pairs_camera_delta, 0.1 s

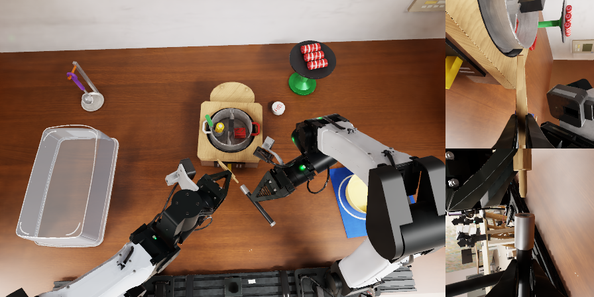R 79 114 666, -82 54 19, 30 11 95, 10. L 8 66 682, 57 -54 62, 31 -55 -77, 7. Camera 796, 0 -36 -93

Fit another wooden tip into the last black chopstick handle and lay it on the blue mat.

R: position x=+0 y=+0 z=+0 rotation rx=+0.0 ry=+0.0 rz=+0.0 grip=-10 | L: position x=+3 y=+2 z=+2 rotation rx=-0.9 ry=+1.0 rz=+1.6 grip=-7
